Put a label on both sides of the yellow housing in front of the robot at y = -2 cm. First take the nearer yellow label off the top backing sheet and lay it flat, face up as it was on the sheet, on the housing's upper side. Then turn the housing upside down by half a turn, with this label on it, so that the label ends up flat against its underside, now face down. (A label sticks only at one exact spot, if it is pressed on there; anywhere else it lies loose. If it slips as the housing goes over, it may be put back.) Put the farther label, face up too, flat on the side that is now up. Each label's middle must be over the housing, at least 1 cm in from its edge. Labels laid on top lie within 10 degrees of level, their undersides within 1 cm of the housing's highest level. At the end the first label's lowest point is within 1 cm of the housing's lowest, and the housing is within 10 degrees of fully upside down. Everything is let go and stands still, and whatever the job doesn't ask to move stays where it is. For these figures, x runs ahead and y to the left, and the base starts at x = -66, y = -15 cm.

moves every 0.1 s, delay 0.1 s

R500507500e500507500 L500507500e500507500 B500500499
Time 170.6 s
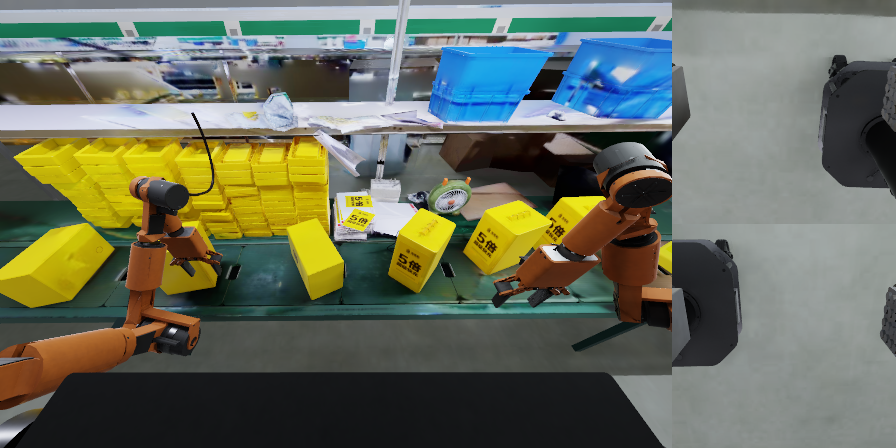C544 R601630316503600501600497500073e644608303 L397656354499600501600501504073e394631302 E500545

R500515499e499515500 L502513501e501514501
R500518498e500518502 L503516501e501519503
R500519499e500519503 L503518501e501521503
R500519499e500519501 L502517501e501519502
R499519499e499519500 L502517501e502518501
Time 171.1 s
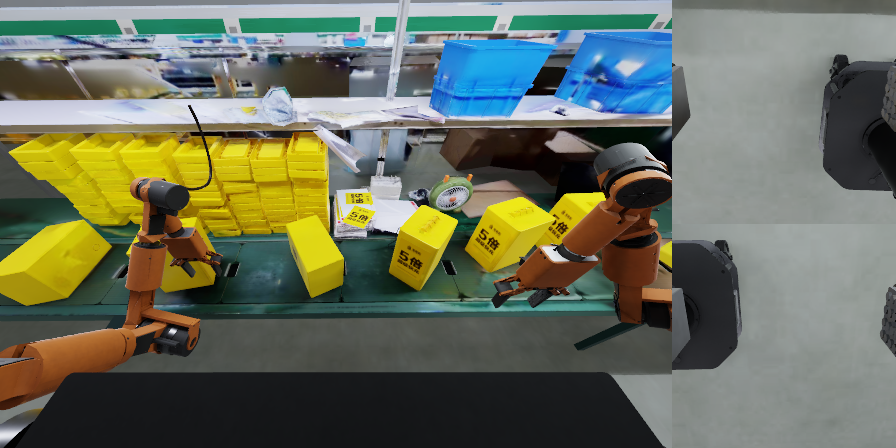C545 R601632313503600501600497499073e644608299 L397657352499600501600501503073e393631300 E500545

R499518499e500518503 L502516502e501519504
R500519499e500519503 L503518501e501520504
R500519499e500519501 L503517501e501519502
R500518498e500518503 L502515502e501519505
R500519499e500519504 L502517502e501521504
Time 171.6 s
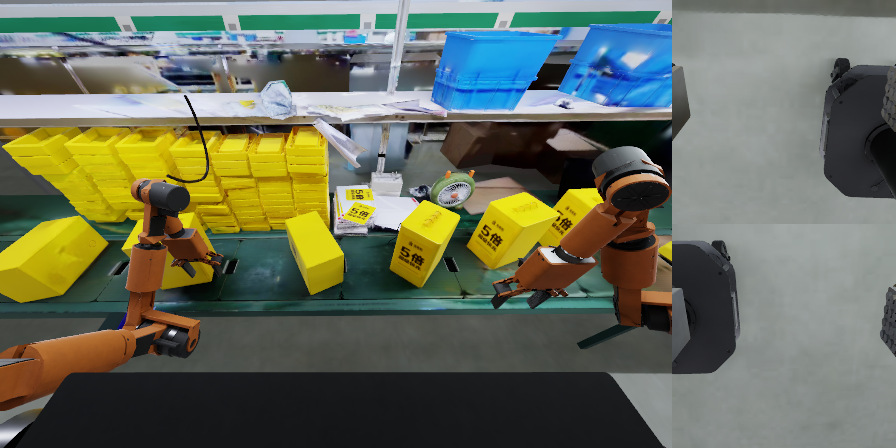C545 R604630312503600501600497501073e648607299 L399656346499600500600501506073e397629294 E500545

R500519499e500519502 L503517501e501519503
R500519499e499519500 L503517501e502518501
R499518498e500518503 L502516501e501519503
R499519499e500519503 L502518501e501521503
R500519499e500519501 L502518501e502519502
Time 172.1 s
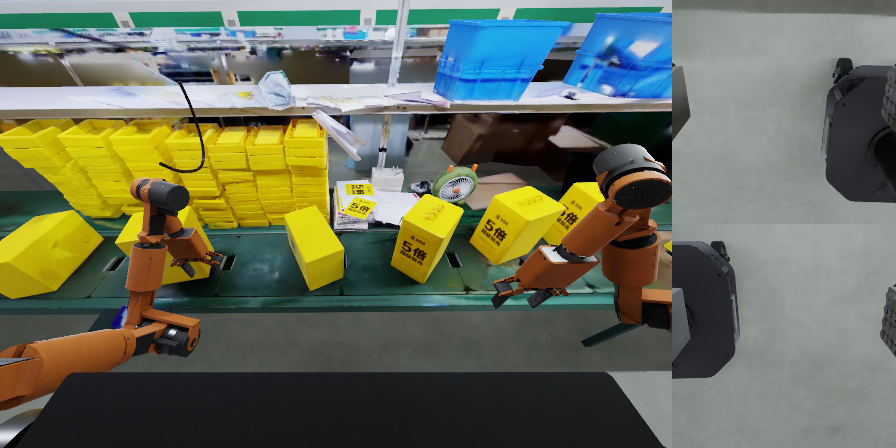C545 R601630310503600501600497499073e644606297 L397656349499600500600501503073e394629298 E500545

R500519499e499519500 L503517501e502518501
R500518498e500519503 L503516501e501519504
R500519499e500520503 L502517502e501520504
R500519499e500519502 L502517502e501519503
R499519499e500519500 L503517501e501518501
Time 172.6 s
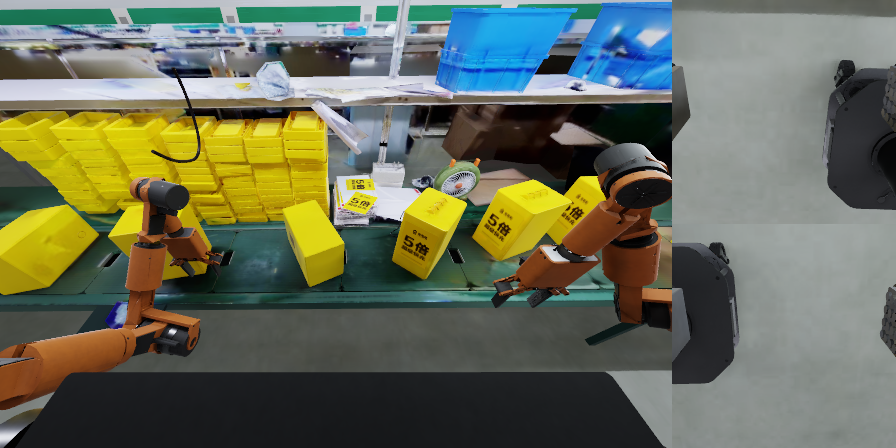C545 R601631309503600501600497500073e645608297 L397657348499600500600501503073e394631296 E500545

R499519499e499519500 L503517501e501518500
R500518498e500518502 L503516501e501518503
R500519499e500519502 L502518501e501520503
R500519499e499519500 L502517501e502519501
R500512498e500513503 L502510501e502513503
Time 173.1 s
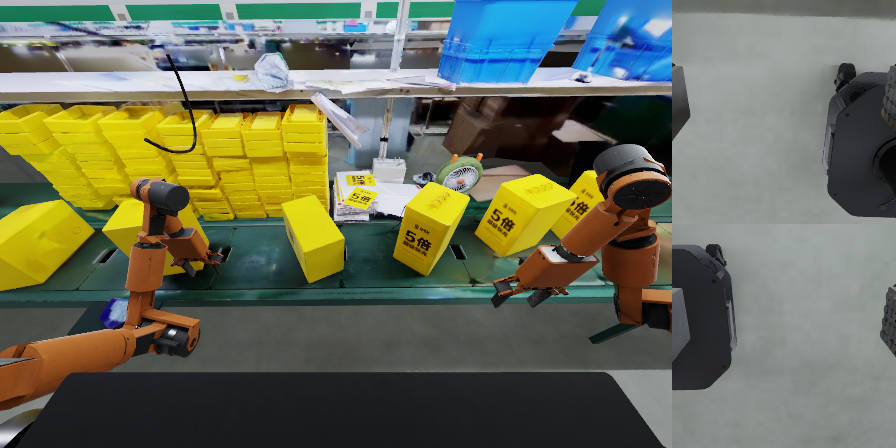C544 R600630312503600501600497499073e644605299 L396656350499600501600501504073e393628298 E500545

R500507499e500507503 L502505501e501508504
R500504499e500504503 L503502501e501505504
R500504499e500504504 L503502501e501505504
R499503499e500504505 L503502501e501506505
R499503499e500503505 L502502502e501506505
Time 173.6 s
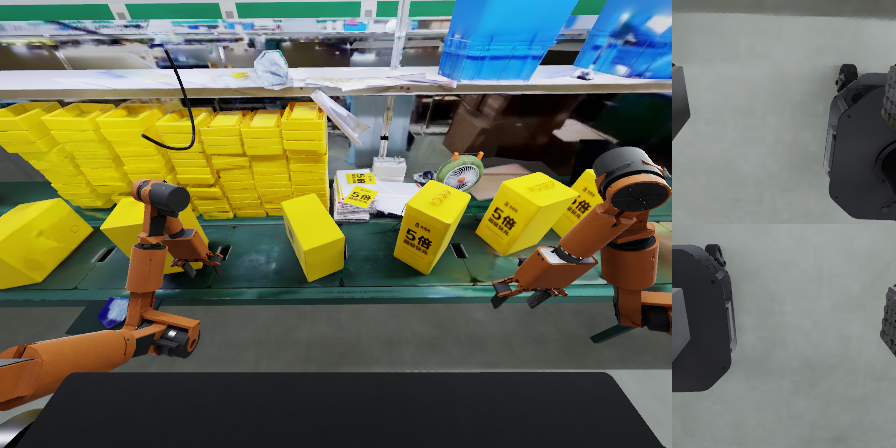C545 R600635311503600501600497498073e643611297 L396661351499600500600501503073e392633299 E500545

R500504499e500504502 L502503502e501505502
R500504499e500504500 L502502501e501503501
R500504499e499504501 L503502501e501503501
R500504499e500504501 L503502501e501504502
R500504499e500503502 L502502501e502504502
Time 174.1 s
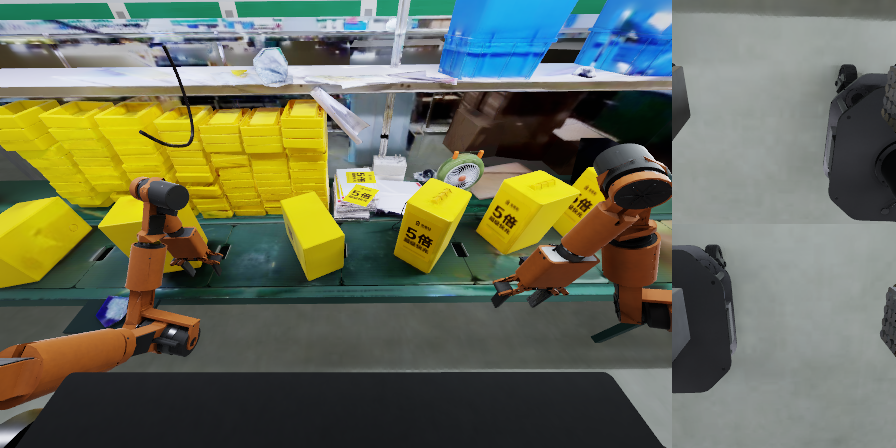C545 R602629313503600501600497500073e646605300 L398654349499600501600501504073e395628298 E500545

R499503499e500504503 L502502501e502505503
R499503499e499504504 L503502501e501505504
R500503499e500504504 L503502501e501506504
R500504499e501504504 L502502501e501506505
R500505500e500505502 L502503501e501505502
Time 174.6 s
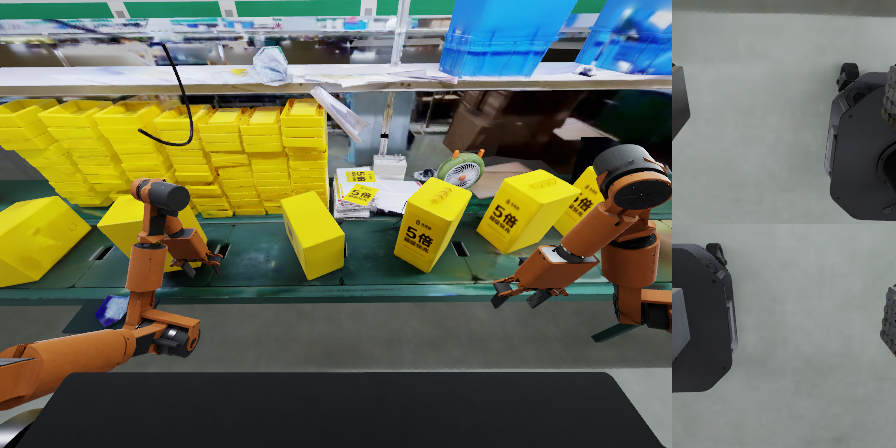C545 R602629312503600501600497500073e646605300 L398655349499600500600501504073e395628297 E500545

R500504499e500504500 L502502501e501503501
R500503499e500503501 L503502501e501503502
R499503499e500503502 L503502501e501504502
R499503499e499503503 L502501501e501503503
R500502499e500502503 L502500501e501503504
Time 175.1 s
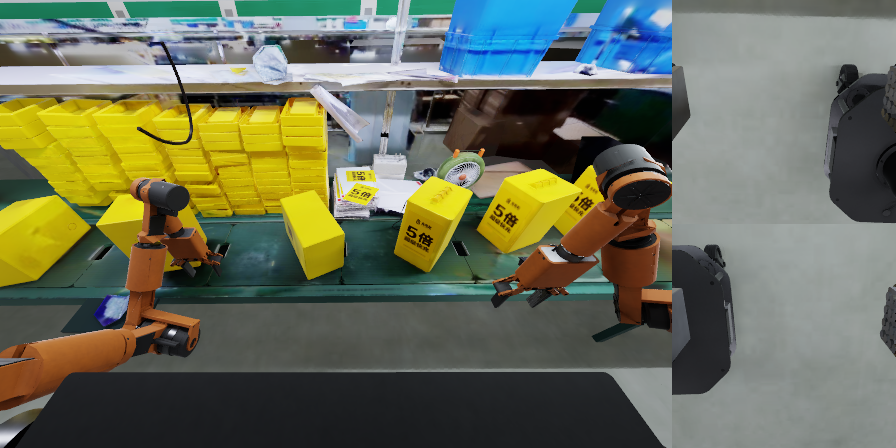C545 R602629313503600501600497500073e646605300 L398655349499600500600501504073e395628298 E500545

Re500501503 L503499501e501503504
Re500501503 L503499501e501503504
Re500501504 L502500501e501503504
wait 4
R497503505501501501500 L501503502501500500479
R494505509 L502506504502501500479
R494506511501502501500 L502507504503501500484
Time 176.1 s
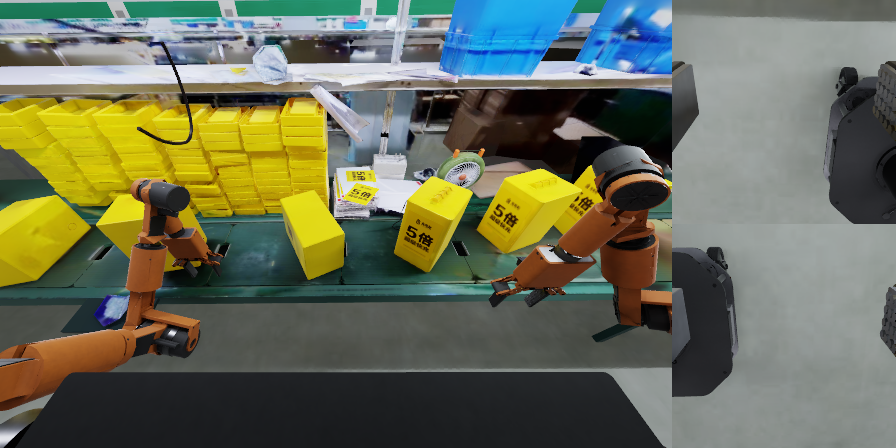C545 R601630314502600502600498500073e646606299 L399655350499600502600501504059e395629297 E500545

R494507511502502502500 L501507503503501500500
R493507511502502502500 L502507503503501500500
R494506511 L502507503
R494506511501502501500 L502507503502501500500
R494506509502502502500 L501506503503501500500
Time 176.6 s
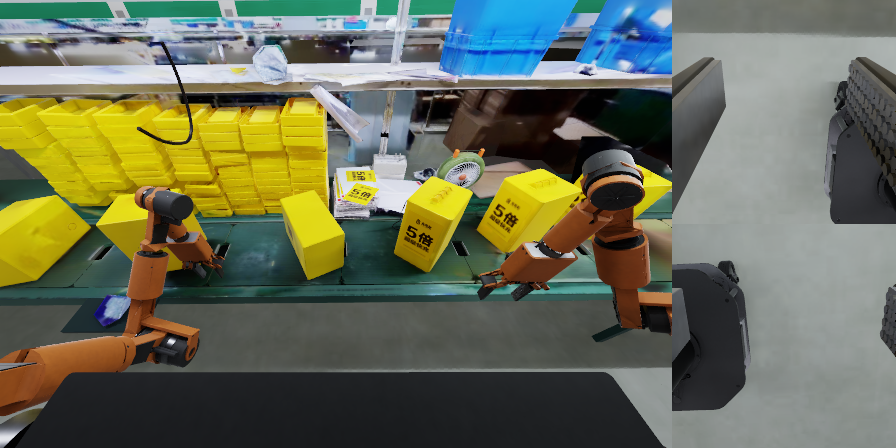C545 R598633321499600505600501496073e646607298 L400659352499600507600500502049e395631294 E500545

R494506509 L501507503503500500481
R494506510501502501500 L502507503503500500481
R494506511502502501500 L502507503502501500486
R494507511502502502500 L502507503502501499500e506506494
R494507511 L502507504503501499500e507506493
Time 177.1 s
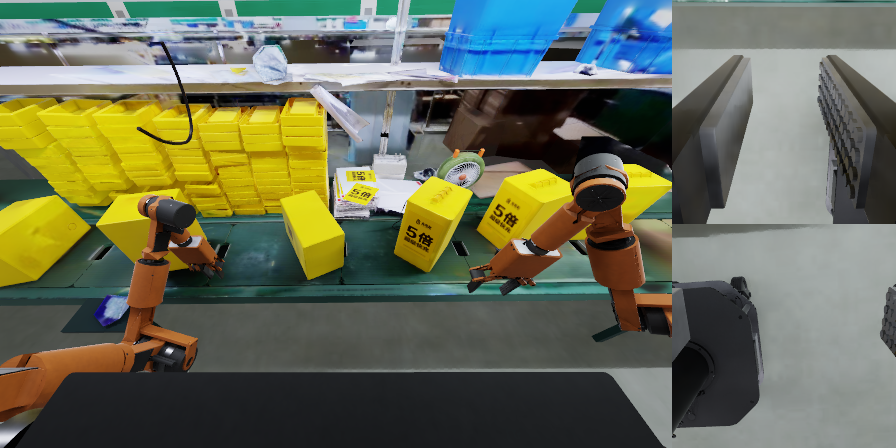C545 R595636325497600508600504493073e646608298 L401662354499599512600500501028e395634290 E500545

R493506511501502501500e492509500 L502508503503501500500
R493506511502502502500e490510499 L502507503503501500500
R494506509 L501506503
R495506509501502501500 L501506503502500500481
R494506511502502502500 L502506503503501500481
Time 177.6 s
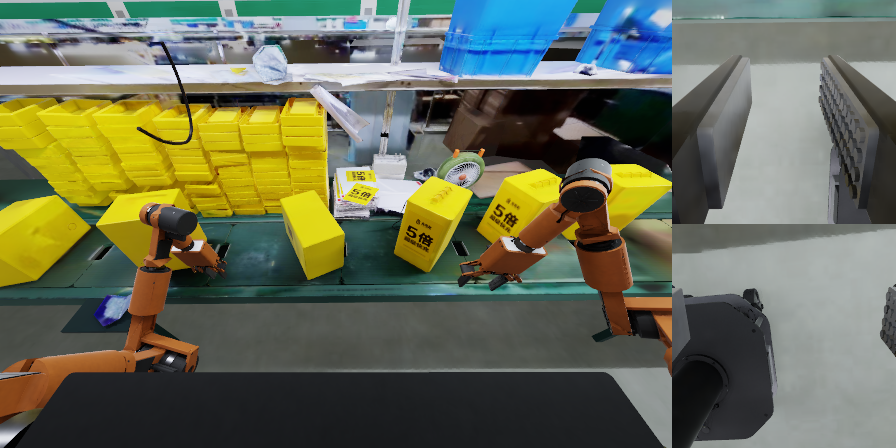C545 R591639332494599511599507490073e643611297 L401665356500599517600500500023e396636287 E500545

R493506511 L502507503503501500487
R493507511501502501500e490510500 L502507503e507506493
R493507511502502502500e488511499 L502507503502501500500e508506493
R493507511502502502500 L503507503503501500500
R494506511501502501500 L502507503503501500500
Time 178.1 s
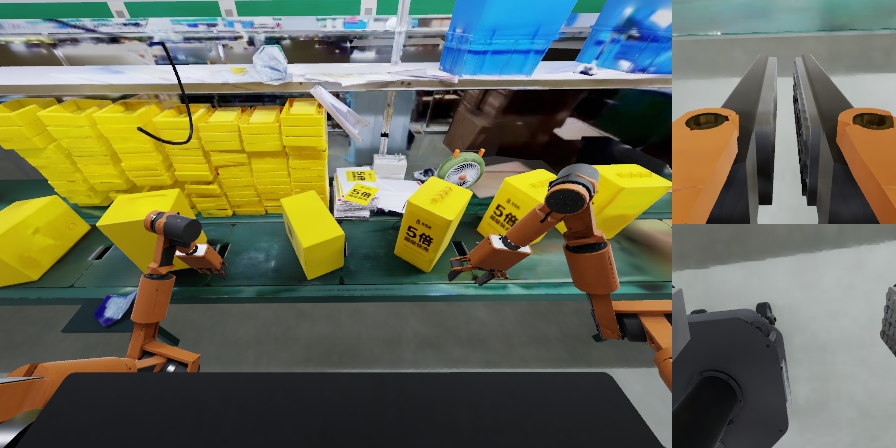C545 R588642337492599514599510487073e640615296 L402669358500598522600500498007e397639283 E500545

R494505509501501501500 L502506502
R494506509501501502500 L502506502502500500493
R494506510502502502500e491509498 L502506503503500500493
R494506511502502501500e490509499 L502506503503501500500
R492507511501502502500 L502506503503501500500
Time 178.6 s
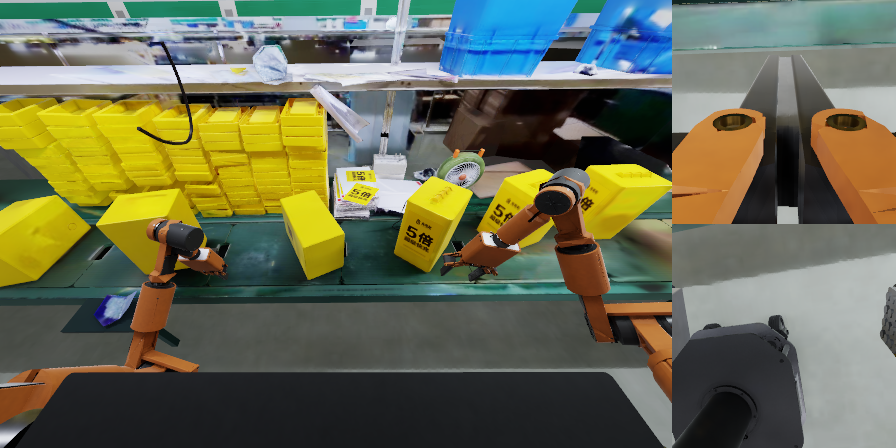C545 R585645343490598517598513485073e637617296 L403672359501596527600500497000e398641279 E500545

R493507511501502502500 L502506503503501500500e508505492
R494507511502502501500 L502506503503501500500e509505492
R493506511502501501500 L503506503
R494505509501501501500 L502506502502501499500
R494506509501502502500 L502505503503501499500
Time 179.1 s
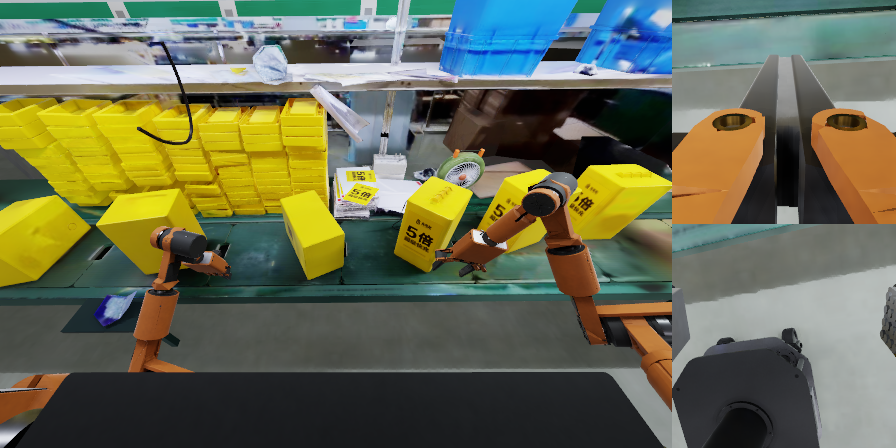C545 R581648349487597520597517482073e635619295 L405674361501595531600500495000e400643275 E500545

R493507510502502502500e492508497 L502505502
R493507510502502502500e491509497 L502505503502501500500
R492507510502502502500 L502506503503501500500e507505491
R492507510502502502500 L503506502503501500500e508505490
R492507510 L504506503503500500500
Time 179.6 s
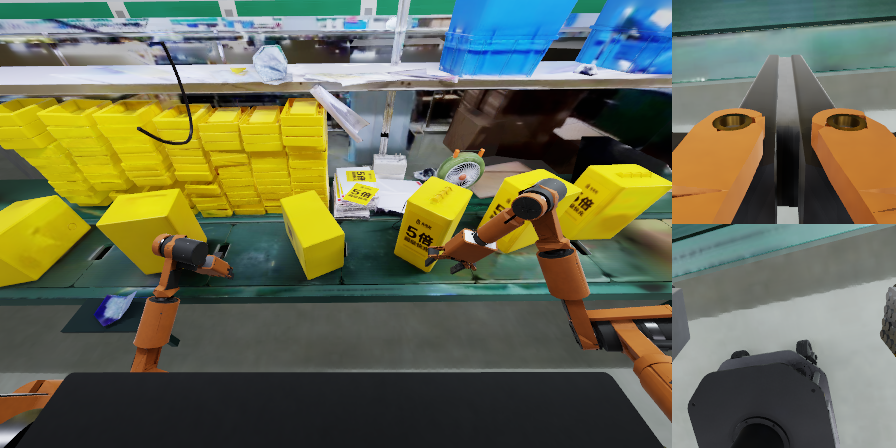C545 R578651354485596524596520480073e632622294 L406676363502593535600500494000e400645272 E500545

R493507510501502501500 L503505503503500500500
R495505508501502501500 L502504502
R494506507502502502500 L502504502502501500500
R492508507503503503500 L502505503503501500500
R491509507503503503500 L502506502503501500500
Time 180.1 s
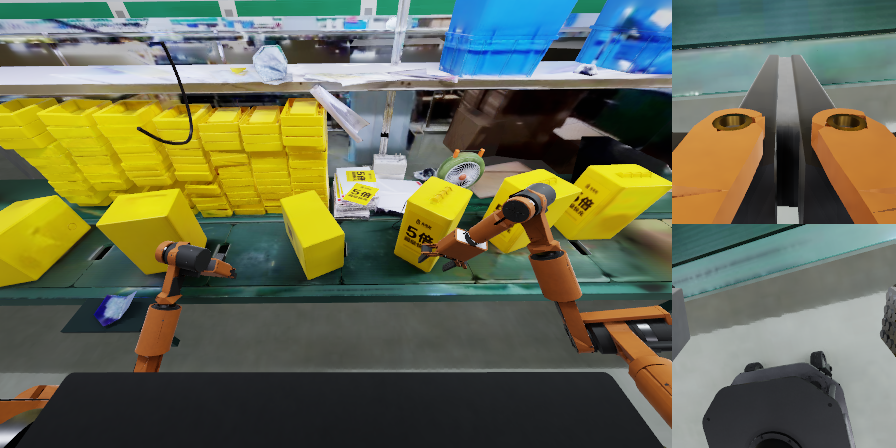C545 R574654358483595528594524477073e630624293 L407679364503592540600500494000e402646268 E500545

R490508507502503502500 L503506503503501500500
R490508507502503502500 L503506503503501500500e508504491
R490508508503502503500 L502505502503501500500e509504490
R492508507503502503500 L503505502503501499500
R491509506502503503500 L502505503503501500500
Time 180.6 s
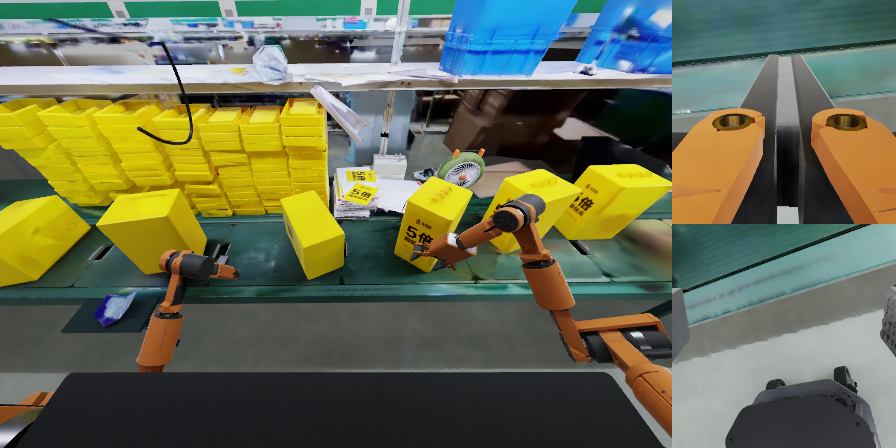C545 R569657363479592533592530474073e629627290 L408681366504589545600501491000e404648263 E500545

R490509506502504503500 L503505502503501500500
R490509506503503503500 L503505502503501500500
R490509506503503503500 L503505502503500500500
R490509506503503503500 L503505503503500500500
R490509506503503503500 L503505502503501500500
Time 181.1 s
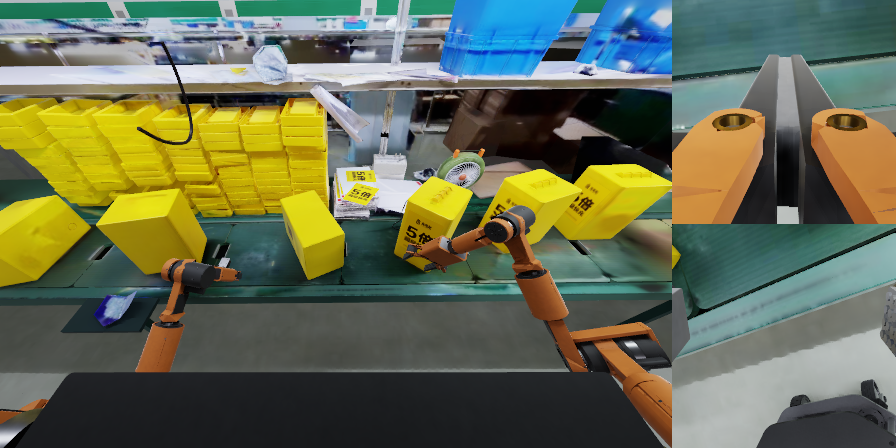C545 R564662367476588540588537470073e626632285 L409683368504586551600501490000e404649258 E500545

R491508505503503502500 L503504502503501500500
R490508505503503503500 L503505502503501499500
R490509506503504503500 L503505502503501500500
R490509506503504503500 L504505502503501500500
R489508506503503504500 L503505502503501500500
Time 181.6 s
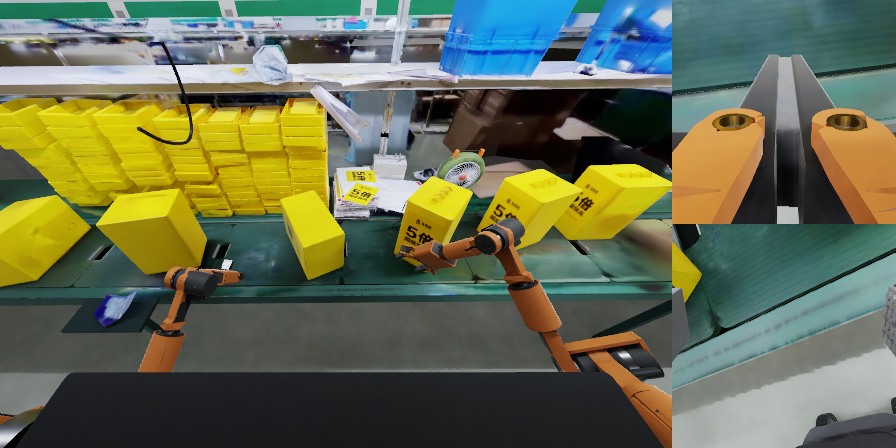C545 R559666370474584547583544467073e624636281 L411685369506583556599501489000e404650253 E500545

R489509506503504504500 L503505502503501500500
R490509506503504503500 L503505502503501500500
R489507506505505504500 L505505503505502500500
R489506506506506506500 L506506503506502499500
R488507505506506506500 L507508503506501499500
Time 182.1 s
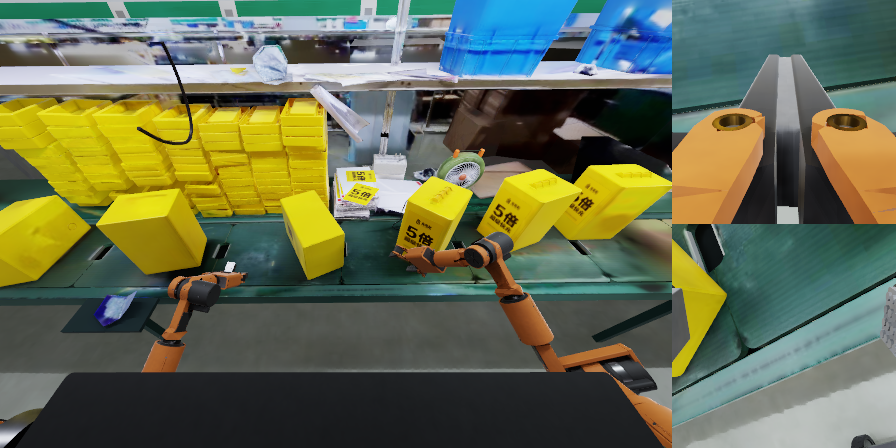C545 R553670374472578556576553463073e620640274 L414687371508578562599502486000e404651247 E500545

R492505503504504504500 L505506502504501500500
R491503504506506505500 L506506502506502500500
R488503506508509508500 L508507504508502500500
R490504502506506506500 L506507501505502500500
R491503503507507507500 L508505501507502500500
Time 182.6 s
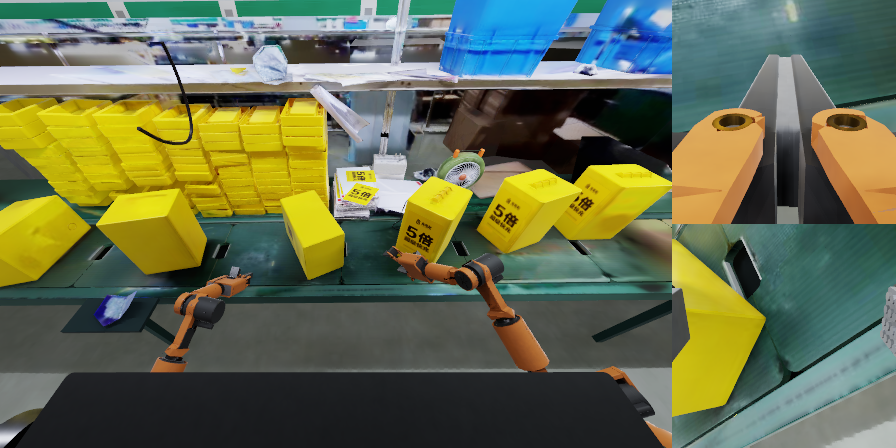C545 R548672375471568567565565462073e616645263 L417691373510571570599503483000e405652238 E500545

R490501507509510509500 L510506502510502499500
R493501506509511510500 L511508500510503499500e497500477
R496498506510511510500 L512507500510503500500
R500497506510511510500 L512506499510503500500
R501495506510511510500 L511505498510503500500
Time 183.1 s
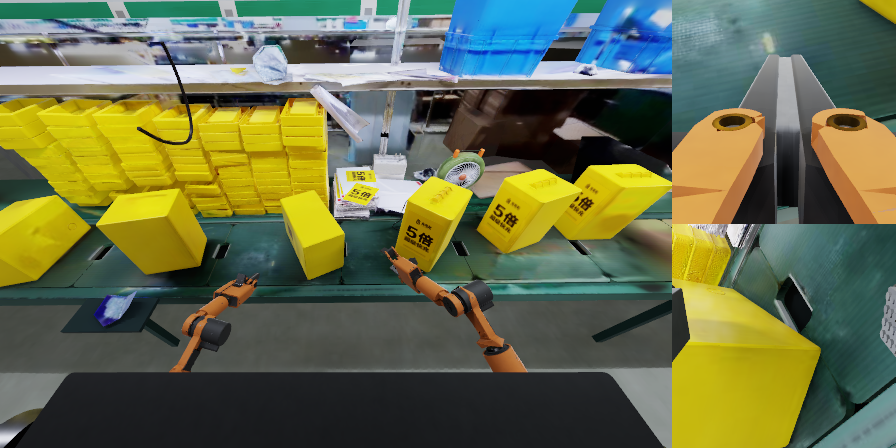C545 R545670380475549584544583465073e607650249 L423693374514556582598506479000e405652229 E500545

R501498503506506506500 L507503498506502500500
R500499502505505505500 L507503497505501499500
R503498505507508507500 L508503498507502499500
R501498503506507506500 L507503497506502500500e499499491
R502501502505506505500 L506501497506501500500
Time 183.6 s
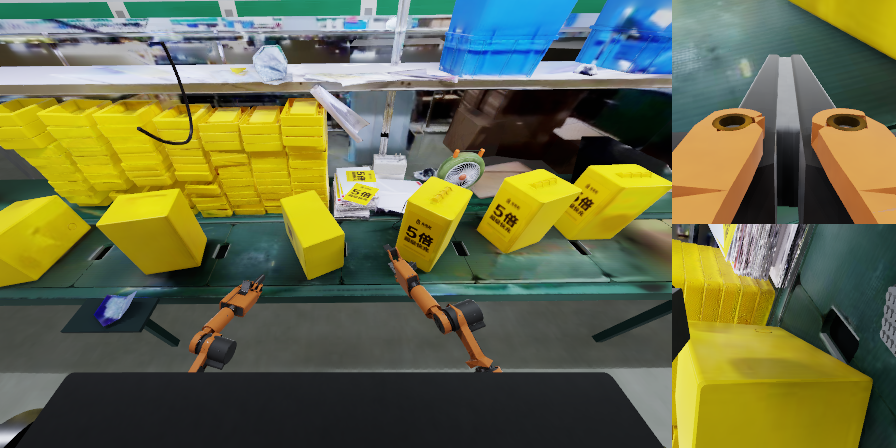C545 R546668382482536592529591470073e597652238 L428694373518545587597508476000e407651223 E500545

R503501503506506506500 L507501497506501500500
R504503503506506506500 L507502496505502500500
R503502503504505504500 L505502497504502500500
R503502502503504504500 L505501497504501500500
R503502502504504504500 L505501497504501500500
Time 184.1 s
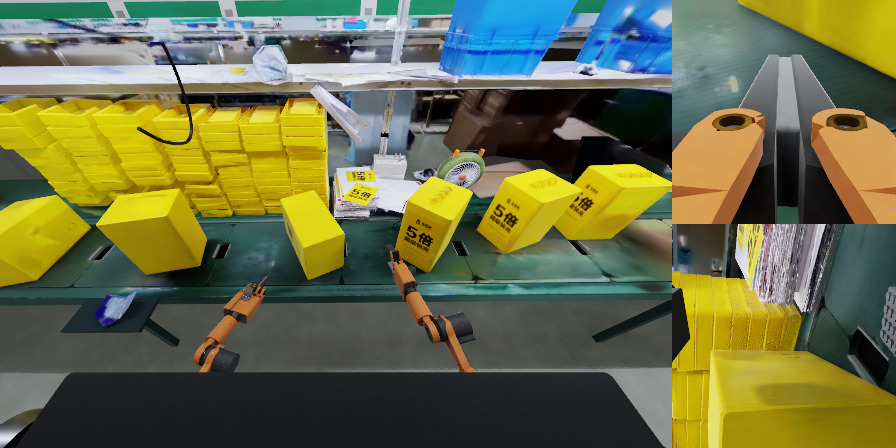C545 R548668384488526596519595477073e587651232 L431694372520537591596510474000e408651220 E500545

R503503502504504503500 L504501497504501499500
R502502502503503503500 L504501497503501500500
R502501502503503503500 L504501497503501500500
R503501502503503503500 L503500498
R501502501502502503500 L502501498502500500500
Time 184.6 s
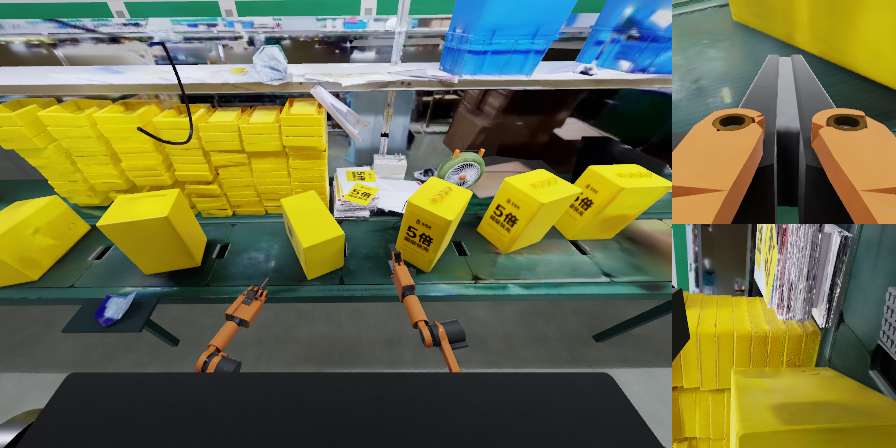C545 R550669385493519598512598482073e578650229 L433694370522532592596511473000e409650218 E500545

R501501501501502502500 L502501498
R502501501502502502500 L503501498502501500500
R502501501502502502500 L502500499
R502502501501502502500 L502501499502500500500
R501501501502502502500 L502501499
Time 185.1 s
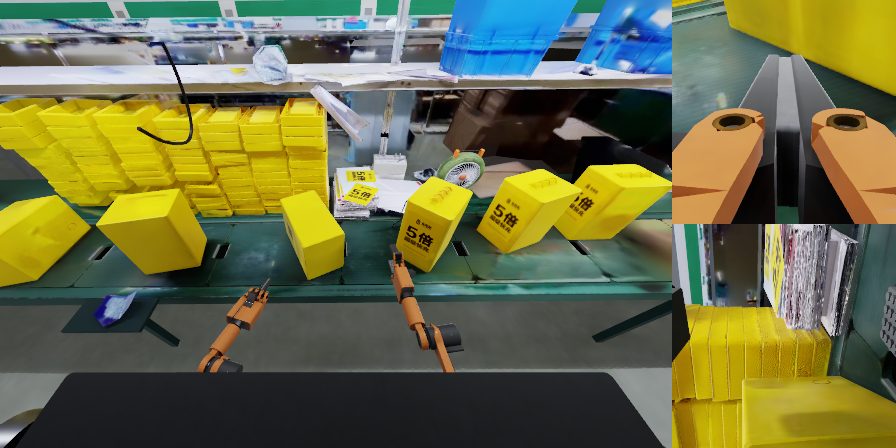C545 R551669386496515599507599485073e572649228 L434694369523528593596512473000e410650217 E500545

R501501501502502502500 L502501498501501500500
R501501501501502502500 L502500499502501500500
R501501501501502501500 L502500499
R501501501502502501500 L502501498502500500500
R501501501502502502500 L502501498
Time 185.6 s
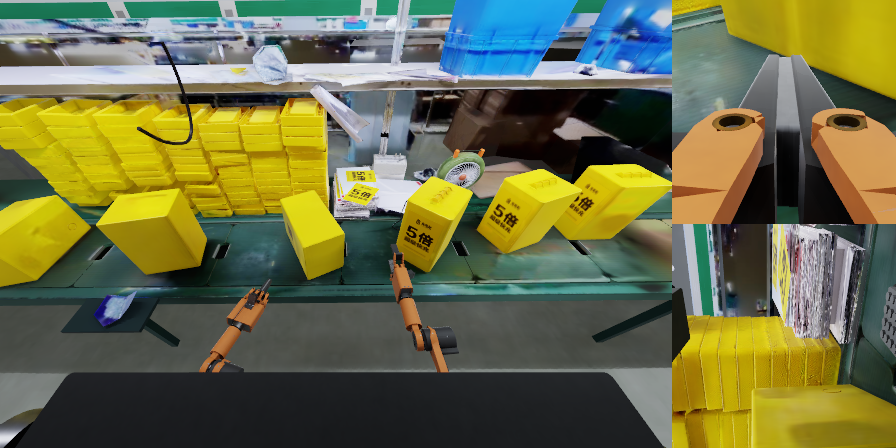C545 R552670387499512599504599488073e567648228 L435694369524525594595513473000e410650217 E500545

R502501501502502502500 L502501499502501500500
R501501501502502502500 L502500499
hold
hold
hold
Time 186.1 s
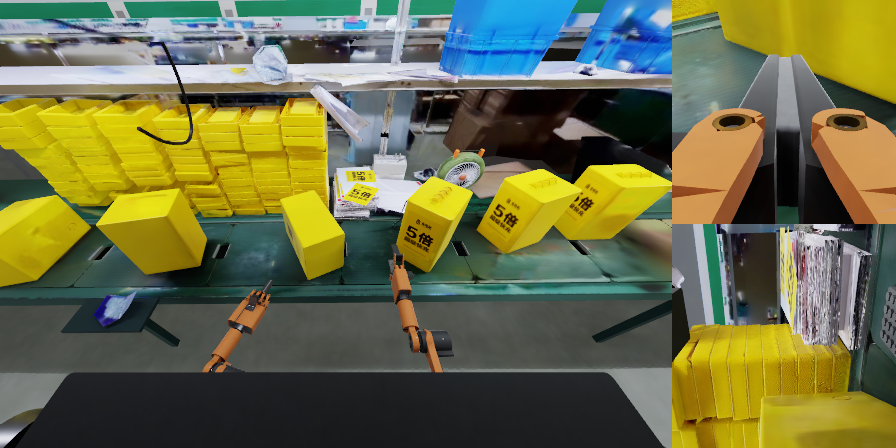C545 R552670387501510600500600490073e563646229 L436695368524523594595513472000e411650217 E500545

hold
B505501500
B510501500
B514502500
B518503500
B519504500
B519504500
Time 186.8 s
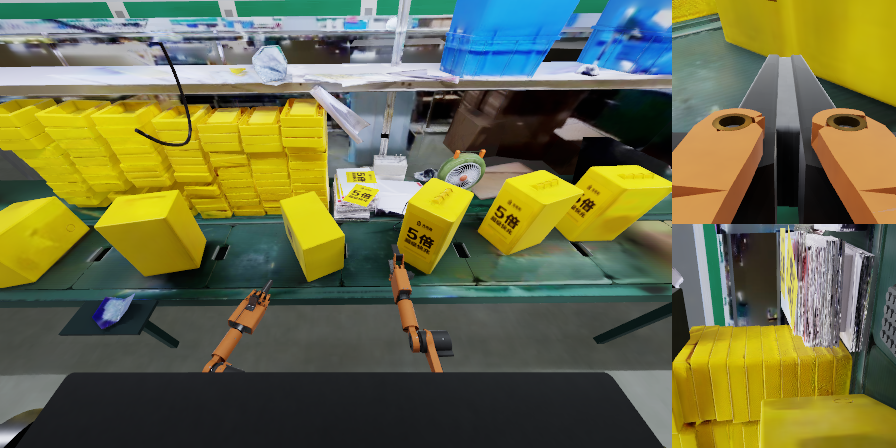C544 R552670388501510600500600490073e563646230 L436695370524523594595513472000e410650218 E500545

B520504500
B519504500
B520505500
B520505500
B520505500
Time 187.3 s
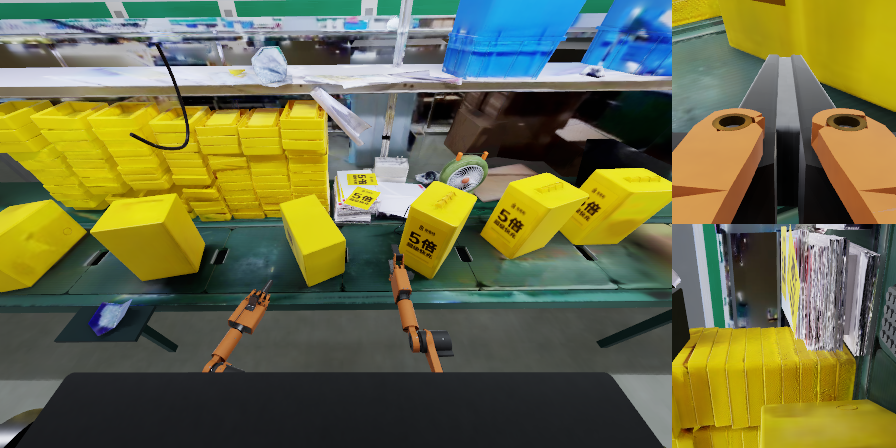C544 R552670389502510600500600490073e562646231 L435695371525523594595513472000e409650220 E500545

B520505500
B519504500
B519504500
B519504500
B519504500
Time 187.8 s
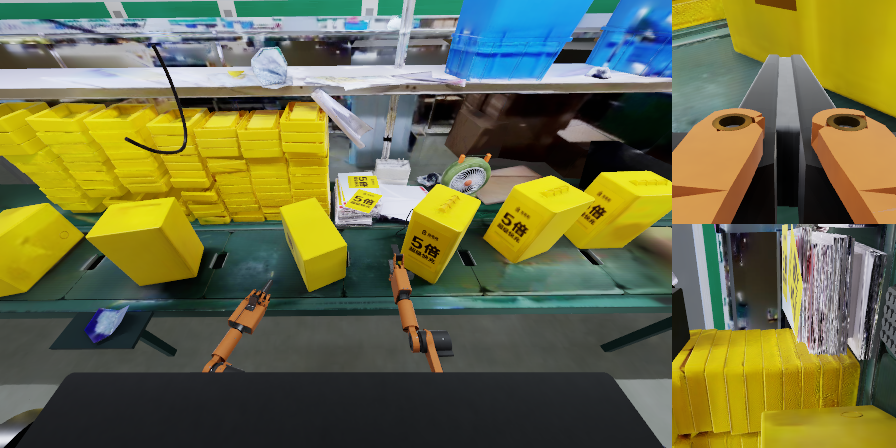C544 R556670387502510600500600490073e566646228 L439695369525523594595513471000e413650217 E500545

B520505500
B520505500
B520505500
B520505500
B519504500
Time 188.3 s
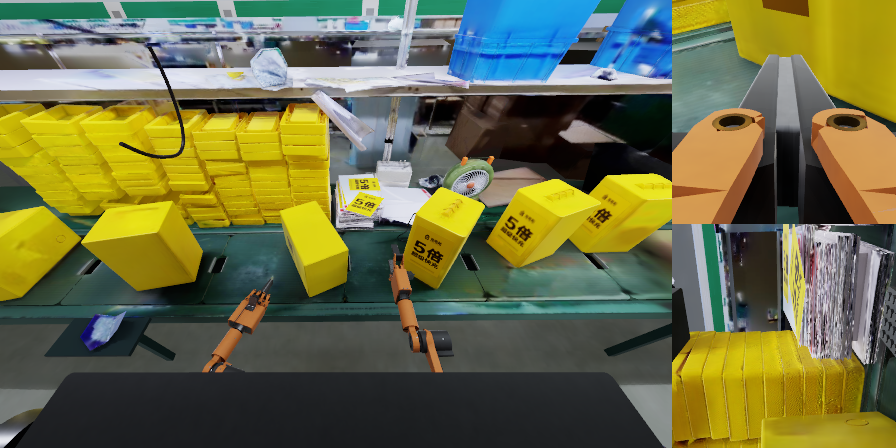C545 R552671389502510600500600490073e562648231 L436696371525523594595513472000e410651220 E500545

B519504500
B519504500
B519504500
B520505500
B520505500
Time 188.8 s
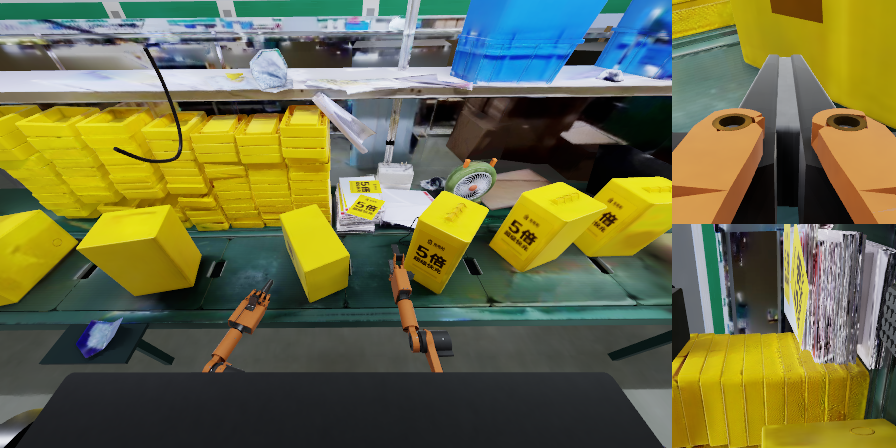C545 R552674387501510600500600490073e563650229 L436698369524523594595513472000e410653217 E500545

B520505500
B520505500
B519504500
B519504500
B519504500
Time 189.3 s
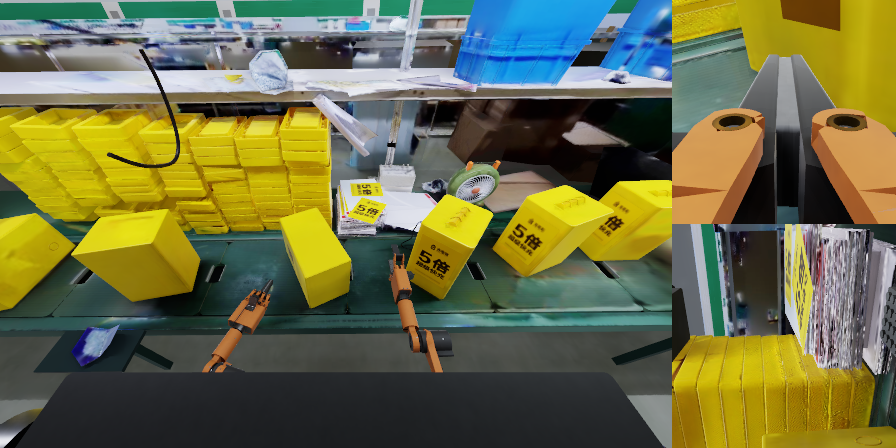C544 R552672389501510600500600490073e563648231 L435696370524523594595513472000e410651218 E500545

B519504500
B520505500
B520505500
B520505500
B520505500
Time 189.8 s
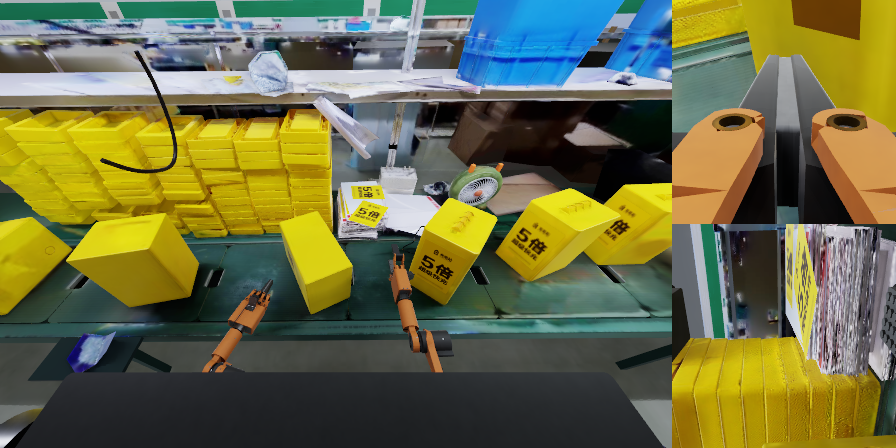C545 R551671386502510600500600490073e561647228 L435695369525523594595513472000e408650217 E500545

B519504500
B519504499
B519504500
B519504500
B519505500
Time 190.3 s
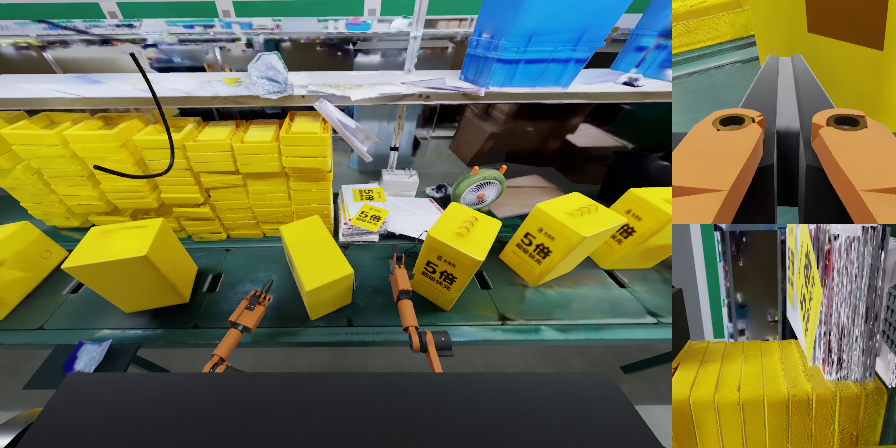C544 R551672390501510600500600490073e562648232 L435697371524523594595513472000e410652219 E500545

B520505500
B520505500
B520505500
B520504500
B519504500
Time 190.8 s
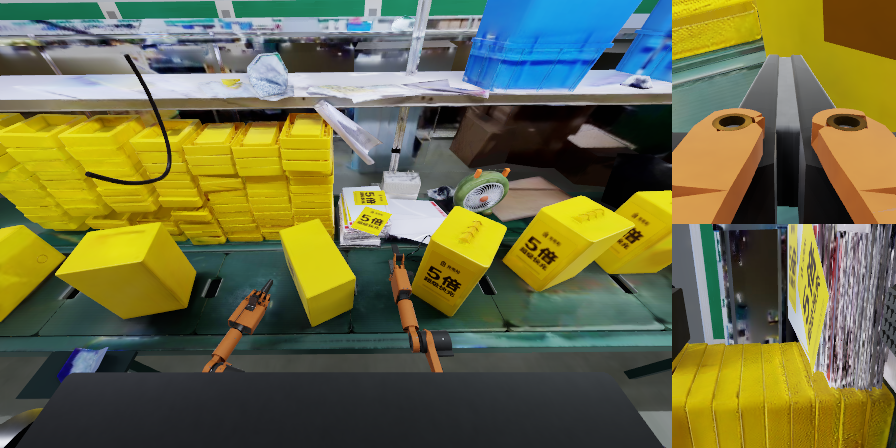C545 R550672387501510600500600490073e560648228 L433697368524523594595513472000e408652216 E500545

B519504500
B519504500
B519505500
B520505500
B520505500
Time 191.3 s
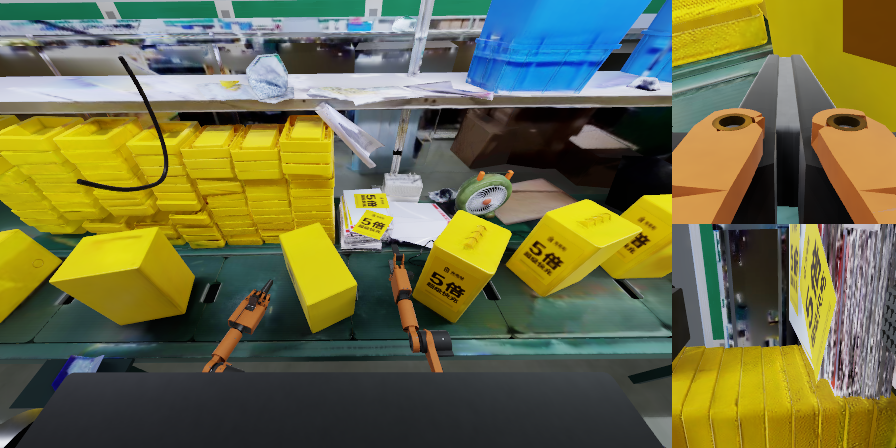C544 R557669390504510599500600490073e564645232 L440694374526523594595513470000e411649223 E500545

B520505500
B520504500
B519504500
B519504500
B514504500
